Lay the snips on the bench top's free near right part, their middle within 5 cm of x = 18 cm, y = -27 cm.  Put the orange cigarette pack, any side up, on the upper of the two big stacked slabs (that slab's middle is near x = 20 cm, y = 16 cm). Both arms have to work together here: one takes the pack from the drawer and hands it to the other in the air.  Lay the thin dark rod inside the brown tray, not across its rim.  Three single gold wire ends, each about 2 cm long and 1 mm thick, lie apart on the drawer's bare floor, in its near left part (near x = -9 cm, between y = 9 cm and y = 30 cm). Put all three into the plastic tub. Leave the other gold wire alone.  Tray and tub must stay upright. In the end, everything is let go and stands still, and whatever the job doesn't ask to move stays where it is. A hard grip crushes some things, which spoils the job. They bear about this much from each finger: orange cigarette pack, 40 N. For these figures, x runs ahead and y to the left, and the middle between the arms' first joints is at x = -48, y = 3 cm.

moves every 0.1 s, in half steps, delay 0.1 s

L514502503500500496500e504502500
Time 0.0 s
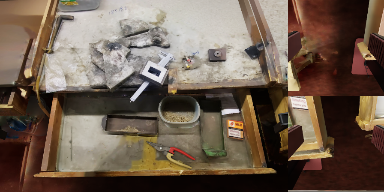C563 R602657294499600498600501493088e626623246 L377651290501600501600499497087e348625252

L553506517499502480500e516510501
L604506533498504462500e536520502
L651498544497502444500e554526503
L691482554496502428500e570532502
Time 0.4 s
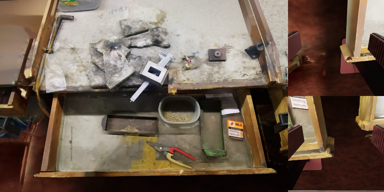C563 R602657294499600498600501493087e626623246 L392652294520598500598480496087e353627252

L711458559496500420500e582534500
L718428565495498412500e592532497
L714400569493494406500e600530495
L692386572487490409500e602524491
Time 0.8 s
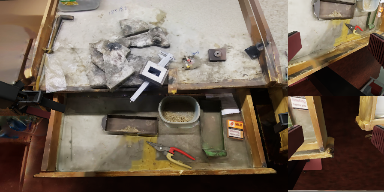C563 R602657294499600498600501493087e626623246 L435641307572569498569428498087e370633252

L666378575485488413500e600518489
L636382575482486419500e593514485
L604398569480484431500e585510482
L573420562481486445500e571506482
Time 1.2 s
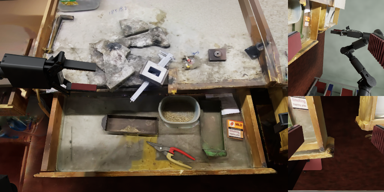C563 R602657294499600498600501493087e626623246 L467617322599516502515402511087e389637250

L547448548486490459500e551502487
L528472531491494474500e532502490
L511492511495496490500e512502495
L502498504
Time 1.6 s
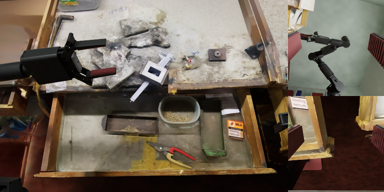C563 R602657294499600498600501493087e626623246 L477607330599491508489403521087e399638247

hold
L498502504
L498502504
L498504504
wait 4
R498500504502496500500e502498502
R489502519504486498500e504492504
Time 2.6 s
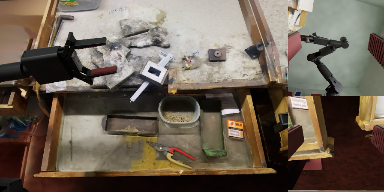C563 R602657294499600499600501493087e626623246 L477606330599490509488403520087e399638247

R478504535508472496500e509484510
R466508548510458493500e513478513
R457512552512448493500e517470515
R447516555514442493500e523464517
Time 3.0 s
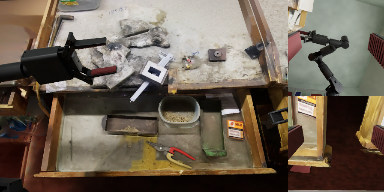C563 R597658302502600505598497518087e629619248 L477606330599490509488403520087e399638247

R440524549512434491500e527458519
R440532539510432491500e527452519
R442540531508434492500e529450517
R451548515503436490500e531444514
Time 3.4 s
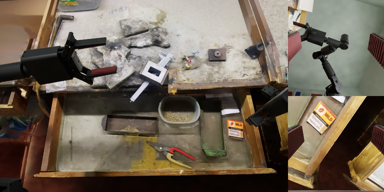C563 R584664311502599514578489562087e634611251 L477606330599490509488403520087e399638247

R462554502502440492500e533442512
R474558493500444492500e532444508
R487558485498450494500e530446506
R499554480496458494500e528450503
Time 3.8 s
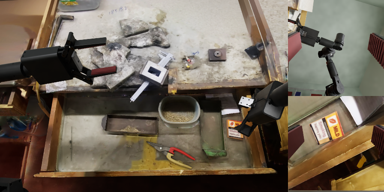C563 R576675312501599516543485589087e640600253 L477606330599490509488403520087e399638247

R509550480496466494500e524454501
R511540481496474496500e520462499
R513528485498482498500e516472497
R510516491498490500500e512482497
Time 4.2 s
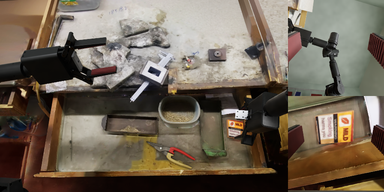C563 R577685308500599514520487597087e644592254 L477606330599490509488403520087e399638247

R506506496e504492500
hold
hold
hold
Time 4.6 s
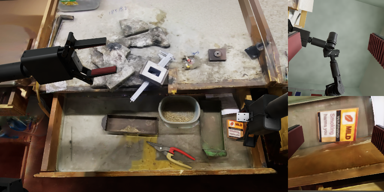C563 R578686307500599513517487598087e646590253 L477606330599490509488403520087e399638247

hold
R498512502
R494524504
R494522504
R496522502500500498500
R498526502
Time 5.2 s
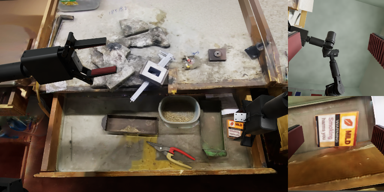C563 R577689308500599513517487598087e644592254 L477606330599490509488403520087e399638247

R496522502
R498522502
R500526504
R500524502
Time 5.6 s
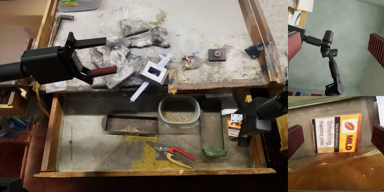C563 R576694309500599513517487598087e643595254 L477606330599490509488403520087e399638247

R500516500500500500495
R500510500502500500495
R500506500500500500495
R502502500500500500489
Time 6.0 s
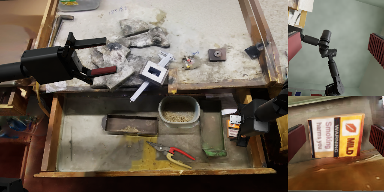C563 R576697309500599514517486598082e642596253 L477606330599490509488403520087e399638247

R500500500500500500489
R500500500500500500489
R500500500500500500489
R500500500500500500489
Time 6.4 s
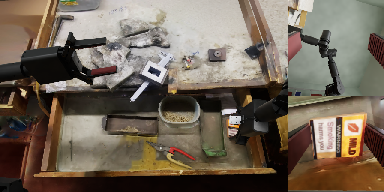C563 R576698309500599513517487598067e642596253 L477606330599490509488403520087e399638247

R500500500500500500489
R500500500500500500489
R500488500500500500495
R500476500500500500495
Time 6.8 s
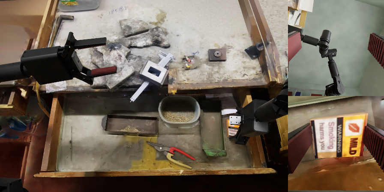C563 R576697309500599513517487598064e642596253 L477606330599490509488403520087e399638247

R498474502500500500495
R498474502500500500505
R498472502
R500474500
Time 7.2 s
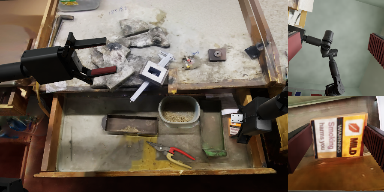C563 R576693309500599513517487598064e643594254 L477606330599490509488403520087e399638247

R498474500
R496472500
R496474502
R496474502
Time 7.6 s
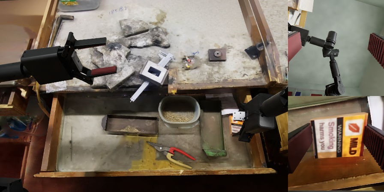C563 R576687309500599513517487598064e643591255 L477606330599490509488403520087e399638247

R496472500
R496474500
R498484500
R500496500
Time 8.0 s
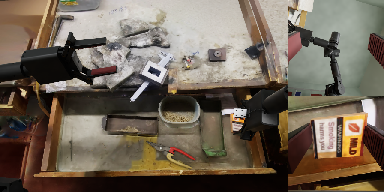C563 R575682309500599513517487598064e643590256 L477606330599490509488403520087e399638247

hold
hold
R474498503502500506500e496506500
R406494511505498524500e484524503
R321478521508496546500e468548504
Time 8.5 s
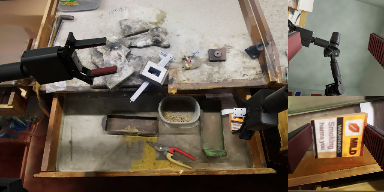C563 R570681310496599515517486598064e642591256 L477606330599490509488403520087e399638247

R253448525509498566500e452570503
R217402527510502580500e440584497
R215354531511508588500e431588490
R240308540509512594500e425590482
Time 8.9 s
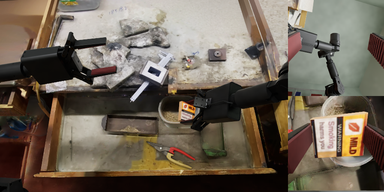C563 R519666317450584523524488596064e632604255 L477606330599490509488403520087e399638247

R292280549507516594500e425586476
R359280557503522586500e430574472
R415302557500522572500e436562471
R463348550501518554500e451544477
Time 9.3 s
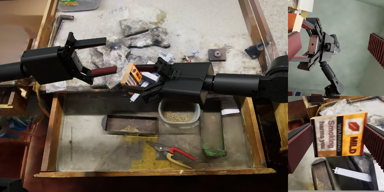C563 R481622327414537535539504592064e619620251 L477606330599490509488403520087e399638247

R488408533500512532500e471526483
R497468510499504512500e488510493
R498494502
hold
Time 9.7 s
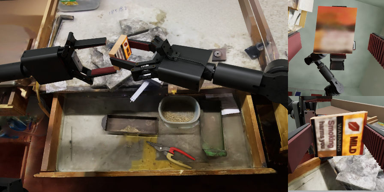C563 R477605333411519541544513589064e613625248 L477606330599490509488403520087e399638247

hold
hold
L508498502500500500495
L516496501500502502495
L518498501500502502495
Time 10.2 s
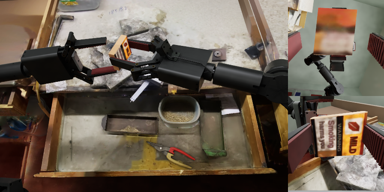C563 R477605333411519541544513589064e613625248 L477606331599490509488403520085e399638247

L516498501502500500492e488502501
L508500500500500500492e484504497
L502504498500500500492
L500500502500500500492
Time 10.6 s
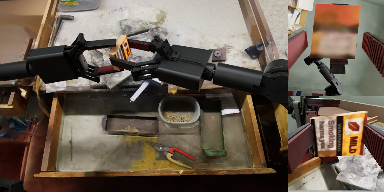C563 R477605333411519541544513589064e613625248 L481606330599490508489403520073e398638247

L500500500500500500492
L500500498500500500492
L500500500500500500492
L500500500500500500492
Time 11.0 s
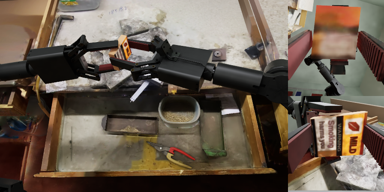C563 R477605333411519541544513589064e613625248 L481606330599490508489403520062e398638247

L500500500500500500492
L500500500500500500492
L500500500500500500495
L500500500500500500495
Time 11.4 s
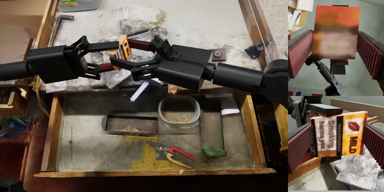C563 R477605333411519541544513589064e613625248 L481606330599490508489403520057e398638247

L500500500500500500506
R502498498502500500522 L498498500
R504498498500500500522 L496496500
R512492495500500500518 L488492499
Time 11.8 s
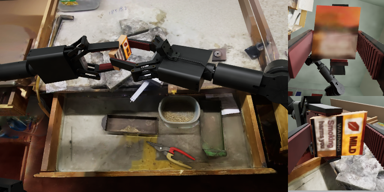C563 R478605333411519541544513589074e613625248 L481606330599490508489403520057e398638247

R520486493500500500506 L478486497e470502504
R516488493 L484488499e468502502
R516488493 L482490499
R520486491 L478486499
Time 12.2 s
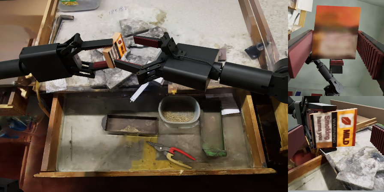C563 R480602332411518541544513589085e615625248 L477603330599490508488403520057e394638248

R516490495 L484488499
R506496498 L492496500
Le488500501
Le488500501
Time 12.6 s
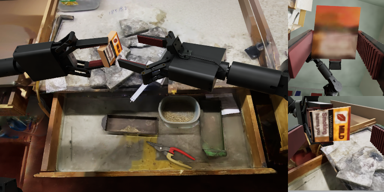C563 R483600331411518541544513589085e618624248 L475602330599490508488403520057e392638248

hold
hold
hold
L510506499504502506500e498496506
L532526496517504519500e497488518
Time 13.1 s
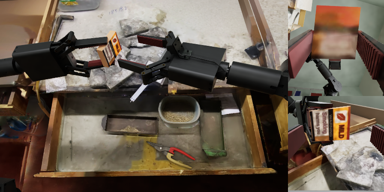C563 R483600330411518541544513589085e618624248 L475602330599491508489403520057e391637249

L554552493534510536500e496476534
L566578495549514552500e495462550
L558598505561518563500e493452558
L537616522570524572500e493442566
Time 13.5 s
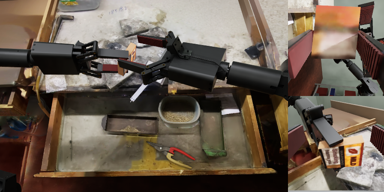C563 R483600330411518541544513589085e618624248 L486615329598519501519402490057e390632256

L502618544574526576500e495434566
L469610564574526580500e495432560
L438590583570526580500e495430556
L421562592564526575500e497434548
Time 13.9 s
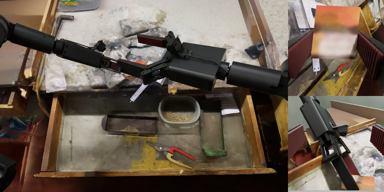C563 R483600330411518541544513589085e618624248 L485639339574567508556446437057e389619268

L417534589551522563500e498444536
L426516574539516550500e497456526
L452504547522508529500e499474516
L481500519509502512500e498490506
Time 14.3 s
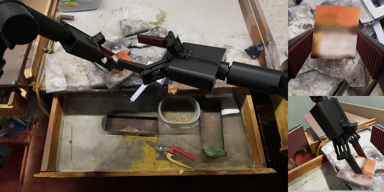C563 R483600330411518541544513589085e618624248 L470647355544586526558496418057e389609275

L496500504
hold
hold
hold
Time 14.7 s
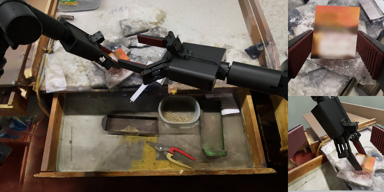C563 R483600330411518541544513589085e618624248 L468647357541587528557499418057e388608276

L500512500
L500524500
L500528498
L500522498
L500516500
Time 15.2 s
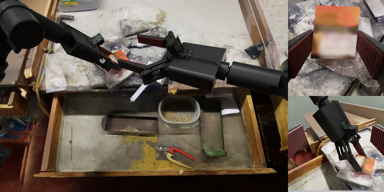C563 R483600330411518541544513589085e618624248 L467650357541586529558500418057e387610275

L500508500498500500516
L500502500498500500516
L496490494500500500513
L491480490500500500505
